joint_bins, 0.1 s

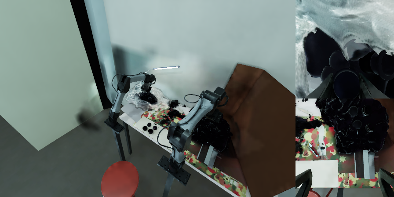R joints -12 77 99 -83 -7 -11, 279 -351 326, 49 1 -87, 1 -100 -1, 98. L joints -8 121 109 -68 -17 -25, 451 293 138, 21 26 -94, 34 -93 -18, 36. Camera -382 -388 881, 63 49 -61, 62 -79 0

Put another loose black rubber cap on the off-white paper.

128 128 128 128 128 128 255 128 129 137 120 128 128 82
